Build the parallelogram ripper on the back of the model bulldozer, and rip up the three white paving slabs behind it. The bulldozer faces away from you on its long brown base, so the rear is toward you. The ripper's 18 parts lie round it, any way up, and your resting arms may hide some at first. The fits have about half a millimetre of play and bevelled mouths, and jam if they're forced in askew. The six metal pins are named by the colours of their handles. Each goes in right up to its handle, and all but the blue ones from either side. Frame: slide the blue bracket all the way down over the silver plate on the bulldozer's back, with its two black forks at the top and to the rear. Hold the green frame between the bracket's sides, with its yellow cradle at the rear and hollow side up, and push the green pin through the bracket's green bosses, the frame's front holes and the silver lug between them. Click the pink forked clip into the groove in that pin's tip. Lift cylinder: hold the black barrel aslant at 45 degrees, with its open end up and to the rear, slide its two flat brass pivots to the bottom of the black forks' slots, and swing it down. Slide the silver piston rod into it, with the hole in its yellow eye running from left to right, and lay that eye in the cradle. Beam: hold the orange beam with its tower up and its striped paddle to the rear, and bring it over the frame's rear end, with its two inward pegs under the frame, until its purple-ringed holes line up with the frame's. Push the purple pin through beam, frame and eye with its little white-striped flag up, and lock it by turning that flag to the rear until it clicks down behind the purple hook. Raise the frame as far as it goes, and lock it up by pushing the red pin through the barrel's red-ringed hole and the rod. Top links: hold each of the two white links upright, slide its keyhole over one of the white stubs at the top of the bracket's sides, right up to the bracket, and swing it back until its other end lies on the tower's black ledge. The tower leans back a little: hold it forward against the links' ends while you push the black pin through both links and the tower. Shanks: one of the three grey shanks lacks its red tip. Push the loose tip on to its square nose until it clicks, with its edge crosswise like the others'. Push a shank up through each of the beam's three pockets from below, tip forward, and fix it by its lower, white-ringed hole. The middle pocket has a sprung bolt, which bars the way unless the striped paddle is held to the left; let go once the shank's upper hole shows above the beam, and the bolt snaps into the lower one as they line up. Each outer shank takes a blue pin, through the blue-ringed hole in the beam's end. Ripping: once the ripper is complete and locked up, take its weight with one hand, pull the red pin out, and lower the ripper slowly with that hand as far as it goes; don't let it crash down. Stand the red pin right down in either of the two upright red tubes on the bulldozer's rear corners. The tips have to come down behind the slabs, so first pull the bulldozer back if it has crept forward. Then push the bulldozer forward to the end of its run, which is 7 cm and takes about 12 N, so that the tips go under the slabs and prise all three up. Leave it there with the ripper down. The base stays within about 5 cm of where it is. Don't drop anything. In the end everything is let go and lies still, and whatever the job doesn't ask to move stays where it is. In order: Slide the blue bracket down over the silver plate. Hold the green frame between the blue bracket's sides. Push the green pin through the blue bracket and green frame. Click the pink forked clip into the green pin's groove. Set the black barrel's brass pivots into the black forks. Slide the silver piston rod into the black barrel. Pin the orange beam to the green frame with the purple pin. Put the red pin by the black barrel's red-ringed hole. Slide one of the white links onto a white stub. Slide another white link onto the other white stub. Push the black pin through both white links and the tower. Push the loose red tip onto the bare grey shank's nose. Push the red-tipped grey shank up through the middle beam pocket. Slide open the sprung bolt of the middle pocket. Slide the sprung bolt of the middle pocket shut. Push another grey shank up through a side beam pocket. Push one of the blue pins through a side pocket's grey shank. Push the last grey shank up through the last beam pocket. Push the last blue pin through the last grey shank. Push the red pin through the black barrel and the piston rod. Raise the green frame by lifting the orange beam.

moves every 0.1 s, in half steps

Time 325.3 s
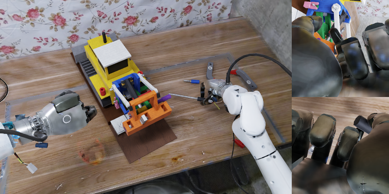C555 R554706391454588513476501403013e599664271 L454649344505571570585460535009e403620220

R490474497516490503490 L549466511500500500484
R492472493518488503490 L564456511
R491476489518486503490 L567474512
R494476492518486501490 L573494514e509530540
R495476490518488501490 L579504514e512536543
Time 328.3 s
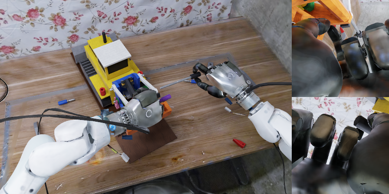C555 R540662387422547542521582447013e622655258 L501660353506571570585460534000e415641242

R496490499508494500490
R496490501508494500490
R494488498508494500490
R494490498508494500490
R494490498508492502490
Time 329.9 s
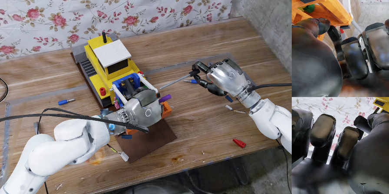C555 R539658386419541541523587457013e623654262 L500660354506571570585460534000e415641243

L492498519
L493498515
L496498513
L496500513
L495500515
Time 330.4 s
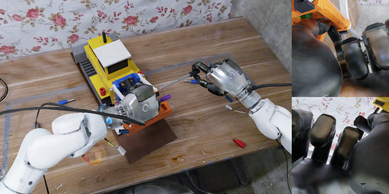C555 R539658386419541541523587457013e623654262 L498660358506571570585460534000e415641245

L493500515
L497500510
L496500507
L496500505
L496500505
L496500505
L494500505
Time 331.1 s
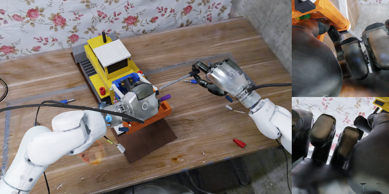C555 R539658386419541541523587457013e622654262 L498660359506571570585460534000e415640246

L497500503
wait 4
R494498498
R488498498498502499490
R485496500
R492494500
R497496501
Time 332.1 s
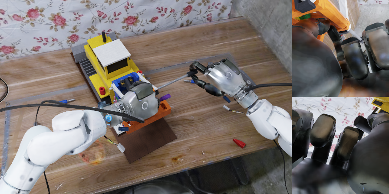C555 R537658386419542541523587456013e622654262 L498660359506571570585460534000e415640246

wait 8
R500498500
R499498502503500499490
hold
hold
hold
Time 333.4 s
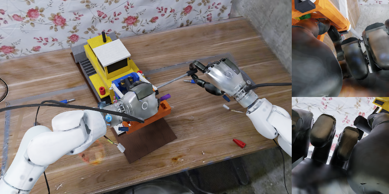C555 R537658386419542541523587457013e622655262 L498660359506571570585460534000e415640246

hold
R496500499
R491500495
R486500491
R485500489
R483500488
R483500488
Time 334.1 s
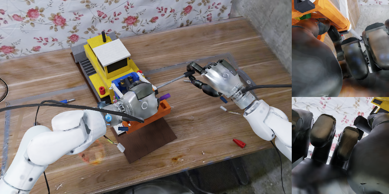C555 R534658385419542542523587457013e621655261 L498660359506571570585460534000e415640246

R483498488
R485498489
R485498489
R484498491
R483498488
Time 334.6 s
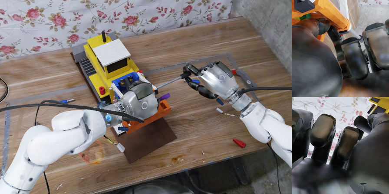C555 R531658383419542542523587457013e620656260 L498660359506571570585460534000e415640246

R485498489
R483498488
R483498488
R483498488
R485498489
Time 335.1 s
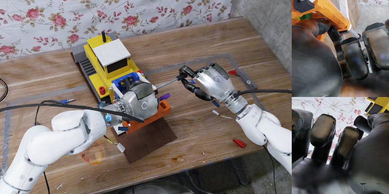C555 R527658381419542542523587457013e618657258 L498660359506571570585460534000e415640246

R484498491
R484498491
R485498489
R485498489
R485498489
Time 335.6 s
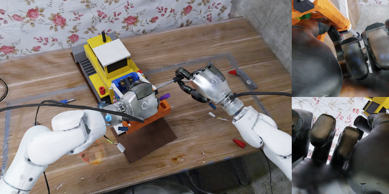C555 R524658379419542542523587457013e617658257 L498660359506571570585460534000e415640246

R484498491
R484498491
R484498491
R485498489
R485498489
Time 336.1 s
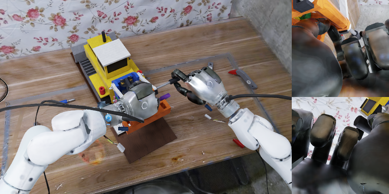C555 R521658378419542542523587457013e616658256 L498660359506571570585460534000e415640246

R485498489
R485498489
R484498491
R484498491
R485498489
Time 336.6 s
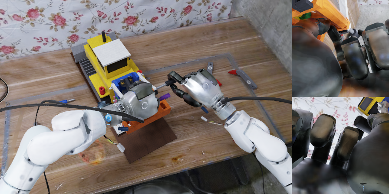C555 R518658376419542542523587457013e614659255 L498660359506571570585460534000e415640246

R485498489
R483498488
R483498488
R483498488
R485498489
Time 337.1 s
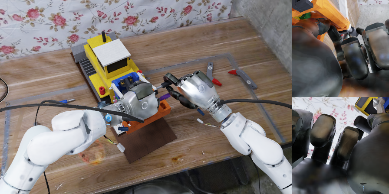C555 R515658374419542542523587457013e613660255 L498660359506571570585460534000e415640246

R485498489
R485498489
R484498491
R484498491
R485498489
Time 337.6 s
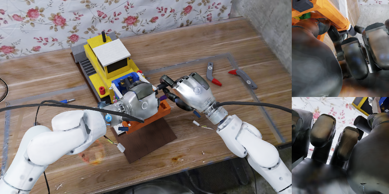C555 R511658372419542542523587457013e611660254 L498660359506571570585460534000e415640246

R488498492
R488498492
R488498492
R492498493
R495496496
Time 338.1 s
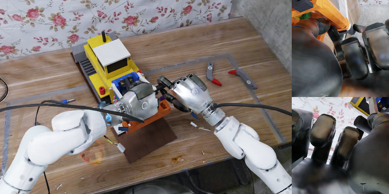C555 R510658371419542542523587457013e611661253 L498660359506571570585460534000e415640246

R497496497
R497498497
R497498497
R497498497
R499498497
R499498497
hold
L502490480500498494500
L506480460498496487500
L491484462495492475500
L472494475492490466500
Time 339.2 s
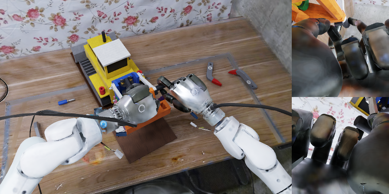C555 R510658371419542542523587457013e611661253 L497655354513571569578450538000e414641238

L460502486490488464500
L455506488490486464500
L458506487490486464500
L458506487490486464500
L458504487490486464500
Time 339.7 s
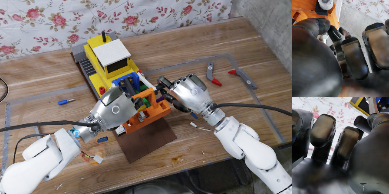C555 R510658371419542542523587457013e611661253 L488654351528569567554431549000e415642224

L458504487491486462500
L460504488491488462500
L460504488489488461500
L457502489490486464500
L457502489490486464500
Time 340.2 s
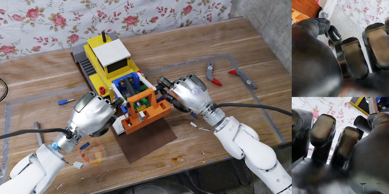C555 R510658371419542542523587457013e611661253 L478653349543562566523422559000e419644214

L460502488491486462500
L459500490491486462500
L461502490491488462500
L461500490493488462500
L462500488493488462500
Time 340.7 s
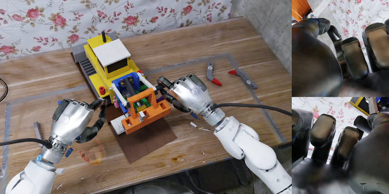C555 R510658371419542542523587457013e611661253 L468652347555550567490424565000e424647207

L462500486491488462500
L476504490494492477500
L480504492495492482500
L479496494494492477500e507500483
L477498493494492477500e507498483
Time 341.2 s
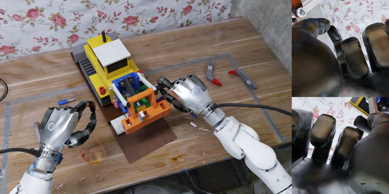C555 R510658371419542542523587457013e611661253 L461652345559541569469432567000e428648202

L487500494498496487500
L489502495497496489500
L487498496498496487500
L487500496496496484500
L487500496496496484500
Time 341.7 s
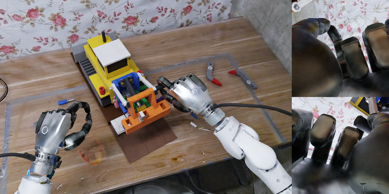C555 R510658371419542542523587457013e611661253 L458651344561536570459438567000e429648200

L487500496496496486500
L490500497499496491500
L494500498
hold
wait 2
L523512513497496489500
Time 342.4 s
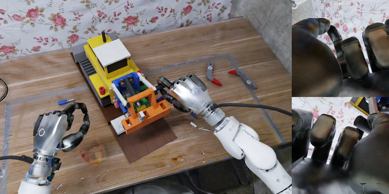C555 R510658371419542542523587457013e611661253 L457652344561533572453442567000e432650199

L546524529496492478500
L556524528496496478500
L555520532496496478500
L550522534496494478500
L551522530496494480500
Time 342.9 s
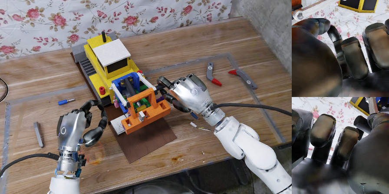C555 R510658371419542542523587457013e611661253 L468658351562525574440454566000e442657203

L532512518498496487500
L525508514499498489500
L522510515499496491500
L524512516499496491500
L521508513499498491500
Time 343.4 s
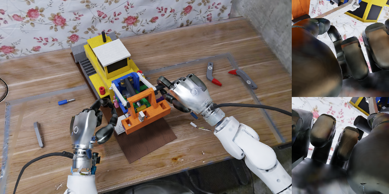C555 R510658371419542542523587457013e611661253 L474661355562520576434461564000e449661206

L517508512498500493500
L514506510500498494500
L514506510500498494500
L514506509
L514504509499498496500
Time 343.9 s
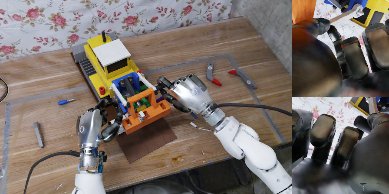C555 R510658371419542542523587457013e611661253 L477663357562518577431464563000e452662208

L508502507
L506500502
hold
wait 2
L505500504
L509500505
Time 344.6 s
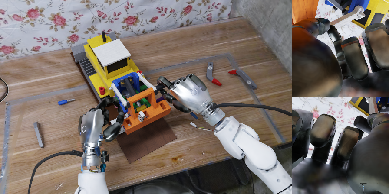C555 R510658371419542542523587457013e611661253 L478663358561518577431465563000e453663208

L510500507
L510498507
L510498507
L512498508
L509500505
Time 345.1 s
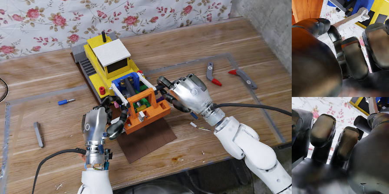C555 R510658371419542542523587457013e611661253 L481663359561518577431465563000e454663209

L504500501
hold
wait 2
L480500483
L462500467
L466502473
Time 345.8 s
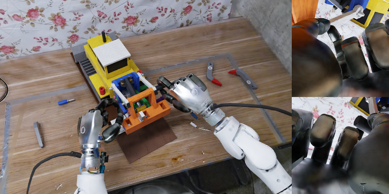C555 R510658371419542542523587457013e611661253 L477663356561517577431465563000e452662207

L472500477
L472498475
L470500474500502500500
L479500481
R504500493 L490500491
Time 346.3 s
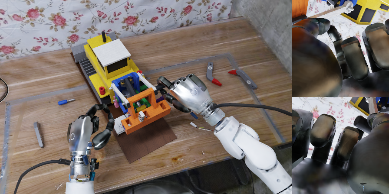C555 R510658371419542541523587457013e611661253 L471663351562517577431465563000e449660203

R507500485 L499500496
R509500486
R508500488
R508500488
R509500486
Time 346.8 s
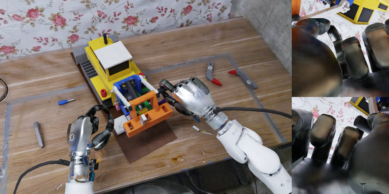C555 R511658368419542542523587457013e612660250 L471663351562517577431465564000e449660202

R505500489
R501498496
R498498499
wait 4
R500498500500500500514
R500500500500500500509
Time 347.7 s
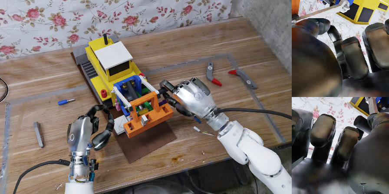C555 R511658367419542542523587457016e612659249 L471663351562517576431465564000e449660202

R502500501500500500522
R506508506501500498516
R506508506501500498509
R508510509
R506506508
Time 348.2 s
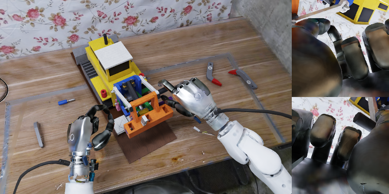C555 R511657367419541541523588458033e613659250 L471663351562517576431465564000e449660202

R506506506
R506506506
R506506506
R505506506
R503504503
R503502503
hold
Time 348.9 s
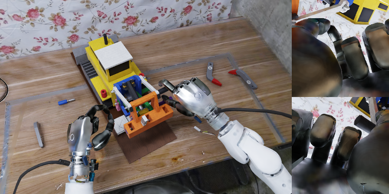C555 R512658368419542541523587457033e613659249 L471663351562517576431465564000e449660202

hold
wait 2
R521492492498502499500 L471510497494488498514
R541484483 L444520493487476496509
R538484480498502499500 L448518492489478496506
R546500487492508500500 L453516490490482497507
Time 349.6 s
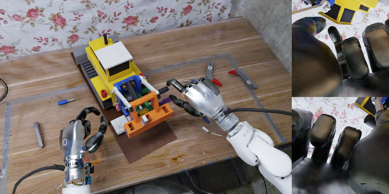C555 R519656366420543542522586455033e616657245 L462666350553522582423471557008e453659198

R561510492483514501500 L446518492489478496507
R566512495483516501500 L446520492487478496500
R568514498482518499500 L449518490489478495510
R569516500479520500500 L442518491489476496509
R565512499483518501500 L446518492489478496505
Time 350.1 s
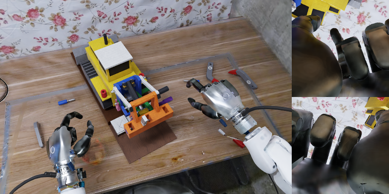C555 R535660367427550546515578439033e619652235 L449671348537529588413479544020e458659194

R565516499481520500500 L446518492489478496509
R570520498479522500500 L440520492487474496509
R557514497483518501500 L446516492489478496505
R556520494481520500500 L447516494489478495500
R561526494477522499500 L437524495487474496500
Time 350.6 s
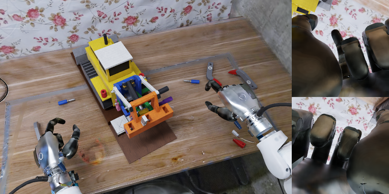C555 R551666367436559549503565424033e618650227 L435677346520538590405486527028e464660195

R546518493483516501500 L452516500490478497500
R543522490483518501500 L453514504489478496500
R550534486477524499500 L445524508485472493500
R533524487483518501500 L462514507493480496500
R526526485482518503500 L468516515493480496500
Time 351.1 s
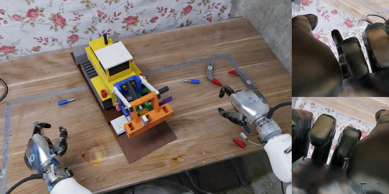C555 R562673365445568548489552415033e614649221 L422682346504547588401491509028e469663203

R534540479477522501500 L453534517485472495500
R522526484483516501500 L469522518490480497500e505514552
R516528482483516501500 L477520528490482497500e505512564
R524542478479522502500 L463536531485474495500
R514528483484516504500 L477524528491482495500
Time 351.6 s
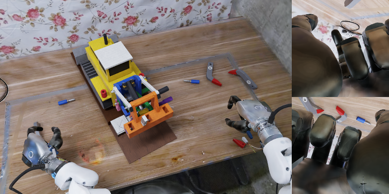C555 R570683360453577544474536410033e608650219 L413690350488558581401494490028e473666219

R510528482484516504500 L482520536492482498500
R517540478479522502500 L473538540486474498500
R508532481484516504500 L486528538491480495500
R505532483484516504500 L486524544493482496500
R518546476479520500500 L476538545487474496500
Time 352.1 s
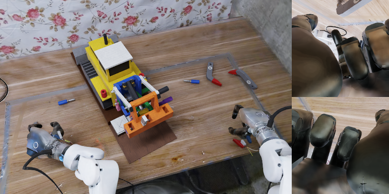C555 R575692355460583538460522411033e601653219 L408699357476565572404495472028e477665238

R509536484484516504500e480514511 L482530538489480496500
R507534485484516504500 L485522541492482498500
R512536483483516501500 L481532536490480497500
R507536483485516502500 L486534538489480495500e490464595
R503522490491510501500 L489514528492488498500e482474564
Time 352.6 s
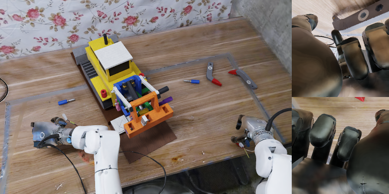C555 R579701351465588532448510415033e596656222 L405707365467572562409495458028e478659259

R500518492491508501500 L491498516
R505518491491508501500 L494496505
R502518492491508501500
R504516495494508500500
R501514496494506500500
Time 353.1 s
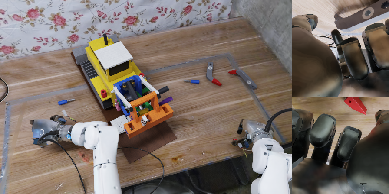C555 R581705348467590528442504419033e592658224 L404707367466573560410494457028e477658262

R500514494493504502500
R499512496495504503500
R504510495496506501500 Le488502498
R503508497496506499500 Le488502498
L499494502
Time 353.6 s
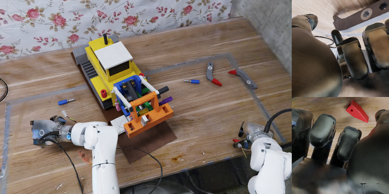C555 R582708347468591525438500421033e590659225 L403707366466573560410494456028e476658262

R494500500 L501496503
L504500501
hold
hold
hold
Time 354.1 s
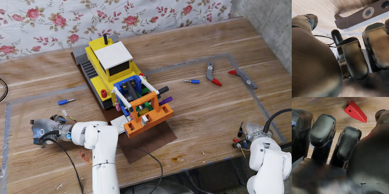C555 R582708347468591525438500421033e590659226 L404707367466573560410494457028e476658263

hold
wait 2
R523512499491498489500 L485504489485494500500
R547522496482496476500 L469504480471488497500
R537516503487496481500 L475494492482492499500
R523520507491498487500 L472492496481490500500
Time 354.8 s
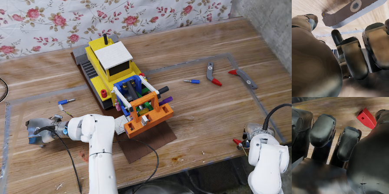C555 R588711346478596517440500420033e592661230 L399708363463580547413488452028e473654269

R521530506491498487500 L467506484471488499500
R514526502492498491500 L475500494480492498500
R503524503e482504503 L479502506490496499500
R500524506e478502497 L482516505492498500500
R499524502 L486518504494498498500
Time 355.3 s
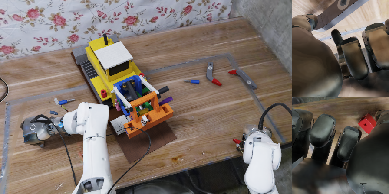C555 R589717347482598513440500420033e590662232 L394710362462586533415482450028e469648279

R501514503500500500488 L489512507
R501508503500500500488 L491512508
R501506503500500500494 L494514506
R501506504 L494514506
R501504503e485502500 L496510505
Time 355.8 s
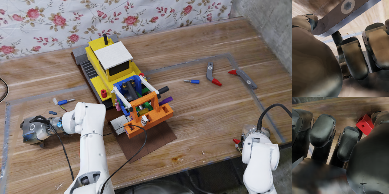C555 R589718348482597513441500420023e589662232 L392713363462587532415482450028e467645282

R501504503e484500499 L496502505500500500489
R502504501 L496496507500500500489e505490512
R502504501501500498478 L496496507500500500491e505490510
R502504501499500497478 L505504506
R501504498498500499489 L504504501
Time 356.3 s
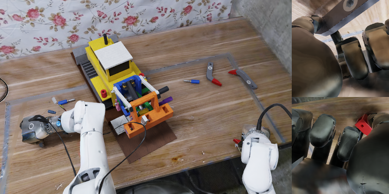C555 R589718348483598513440500420013e587662232 L391713364462587532416481450016e468644283

R500504500500500500489
R501504498500500500489
R501504496
R501504496 L504502501500500500485
R501502496 L502500501500500500485
